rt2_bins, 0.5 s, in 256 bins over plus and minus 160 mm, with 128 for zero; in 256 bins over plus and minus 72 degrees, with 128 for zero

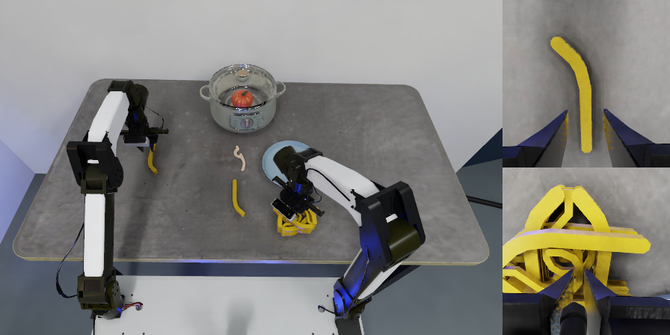R 261 -184 54, 2 -3 -100, 71 70 -1, 8. L 479 293 51, -7 0 -100, -2 100 0, 27. Camera -151 -42 852, 57 -1 -82, 0 -100 2

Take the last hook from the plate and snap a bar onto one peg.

0 128 127 130 128 128 128 203 128 128 129 128 128 128 180
